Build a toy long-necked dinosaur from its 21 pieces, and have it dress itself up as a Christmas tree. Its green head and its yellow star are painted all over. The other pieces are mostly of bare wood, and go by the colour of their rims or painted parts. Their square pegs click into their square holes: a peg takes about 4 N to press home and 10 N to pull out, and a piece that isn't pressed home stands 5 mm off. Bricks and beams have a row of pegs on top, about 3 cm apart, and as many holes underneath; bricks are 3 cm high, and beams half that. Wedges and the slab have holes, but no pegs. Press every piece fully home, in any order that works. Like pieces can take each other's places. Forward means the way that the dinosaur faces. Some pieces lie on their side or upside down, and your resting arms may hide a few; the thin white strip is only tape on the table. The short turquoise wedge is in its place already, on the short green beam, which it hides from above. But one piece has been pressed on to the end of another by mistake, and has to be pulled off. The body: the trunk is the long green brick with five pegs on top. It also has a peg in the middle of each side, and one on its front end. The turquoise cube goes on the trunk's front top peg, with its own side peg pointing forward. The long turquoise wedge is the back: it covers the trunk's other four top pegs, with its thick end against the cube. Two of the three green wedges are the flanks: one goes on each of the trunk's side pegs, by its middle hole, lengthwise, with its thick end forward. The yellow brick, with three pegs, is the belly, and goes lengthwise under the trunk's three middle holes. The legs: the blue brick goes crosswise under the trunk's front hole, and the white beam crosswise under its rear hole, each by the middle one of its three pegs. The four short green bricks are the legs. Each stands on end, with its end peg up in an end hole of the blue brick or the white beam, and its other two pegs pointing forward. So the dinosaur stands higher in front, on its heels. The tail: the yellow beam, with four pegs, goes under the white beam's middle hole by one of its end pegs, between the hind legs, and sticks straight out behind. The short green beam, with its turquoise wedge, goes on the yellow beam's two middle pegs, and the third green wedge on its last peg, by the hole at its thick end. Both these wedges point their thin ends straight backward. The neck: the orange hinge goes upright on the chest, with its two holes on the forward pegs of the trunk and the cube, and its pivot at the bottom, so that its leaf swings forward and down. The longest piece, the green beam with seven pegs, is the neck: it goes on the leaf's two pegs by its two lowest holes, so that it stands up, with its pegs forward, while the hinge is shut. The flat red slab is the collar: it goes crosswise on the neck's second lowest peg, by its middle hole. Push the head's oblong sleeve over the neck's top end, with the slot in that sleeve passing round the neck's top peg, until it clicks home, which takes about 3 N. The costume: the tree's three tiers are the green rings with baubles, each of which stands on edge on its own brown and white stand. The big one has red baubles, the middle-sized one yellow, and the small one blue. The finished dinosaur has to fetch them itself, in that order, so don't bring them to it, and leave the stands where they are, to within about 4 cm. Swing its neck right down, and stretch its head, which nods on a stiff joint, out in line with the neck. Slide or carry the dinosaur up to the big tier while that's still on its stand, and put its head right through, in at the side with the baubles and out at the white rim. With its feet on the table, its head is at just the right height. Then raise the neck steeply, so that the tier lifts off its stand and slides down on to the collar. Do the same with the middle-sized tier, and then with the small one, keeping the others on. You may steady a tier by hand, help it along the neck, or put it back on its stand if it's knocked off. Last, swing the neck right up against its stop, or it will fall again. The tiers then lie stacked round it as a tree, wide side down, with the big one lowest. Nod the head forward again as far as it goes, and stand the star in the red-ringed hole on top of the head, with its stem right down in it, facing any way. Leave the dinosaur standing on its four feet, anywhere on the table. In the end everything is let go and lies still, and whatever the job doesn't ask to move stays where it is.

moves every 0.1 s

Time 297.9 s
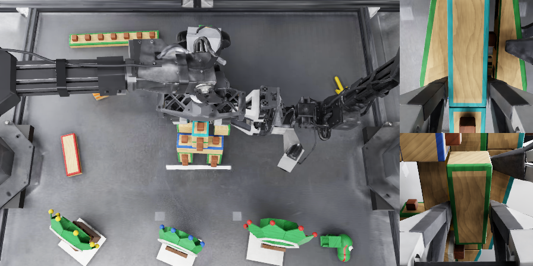C573 R508674314400502506499401510031 L500667308500600502600500495031

R497500500
R498500500
R498501500
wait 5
R502500500
R505501500
R507500499
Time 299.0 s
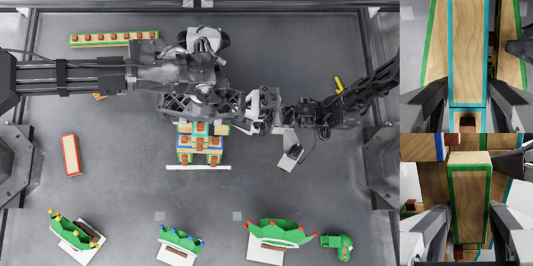C573 R508674314400501506499401510031 L500667308500600502600500495031

R510501500
R507502501
R502505503
R501504503
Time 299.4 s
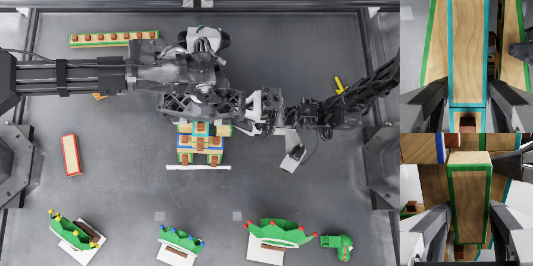C573 R509674313400501505499401511031 L500667308500600502600500495031

R502504503
R502502503
R502502503
R502502503
R502503502
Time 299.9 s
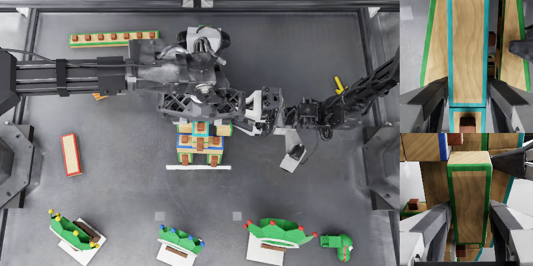C573 R510674314400501506499401511031 L500667308500600502600500495031

R501502502
hold
hold
hold
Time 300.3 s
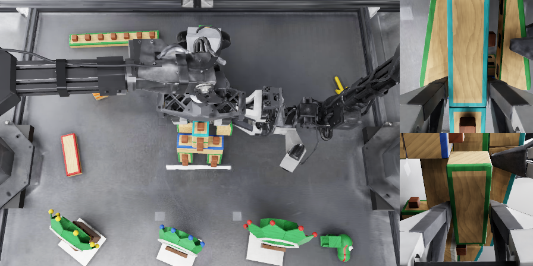C573 R510674314400501506499401510031 L500667308500600502600500495031

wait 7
R500501499
R500500498
R499500498
R498499499
R497499499
R496499498
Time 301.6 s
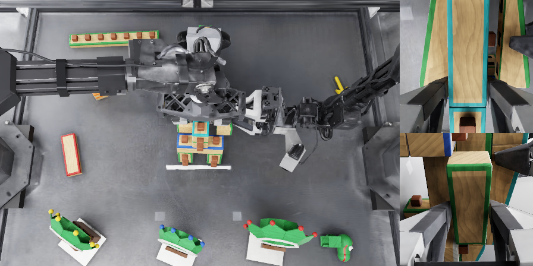C573 R510675314400502507498401510031 L500667308500600502600500495031

R495498498
R495498498
R495498498
R495498498
